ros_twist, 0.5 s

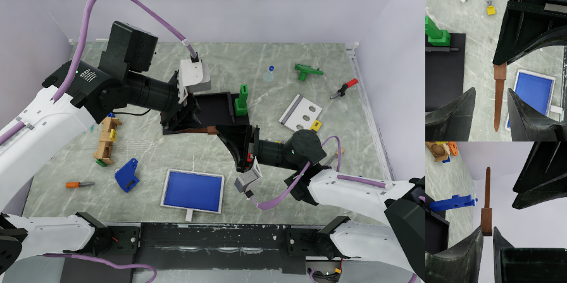R 246 -15 207, 16 99 4, 19 -7 98, 11. L 260 35 255, 9 -82 -56, -99 -13 4, 36. Camera 1 -1 720, 39 1 -92, 1 -100 0

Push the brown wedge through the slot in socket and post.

right_twist: {linear: {x: -0.003, y: -0.009, z: -0.059}, angular: {x: -0.07, y: 0.28, z: -0.12}}
right_gripper: {position: 0.000}
left_twist: {linear: {x: 0.133, y: 0.146, z: -0.013}, angular: {x: -0.36, y: -0.07, z: 0.57}}
left_gripper: {position: 0.036}
